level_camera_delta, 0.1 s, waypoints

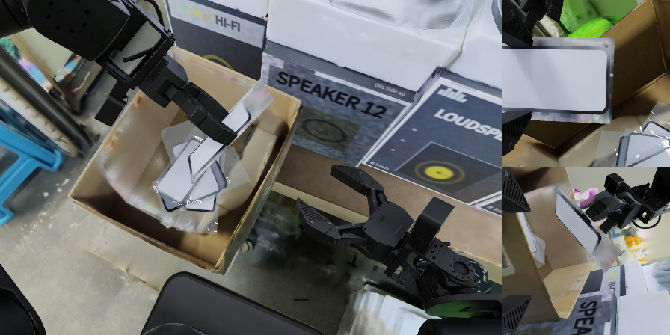R 107 599 187, -72 26 65, 69 25 67, 98. L -40 572 280, 69 66 -29, -22 58 79, 76. Camera 913, 0 94 34, 100 0 0

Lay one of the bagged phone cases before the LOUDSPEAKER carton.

R476484514501491506501 L505486496502507483485
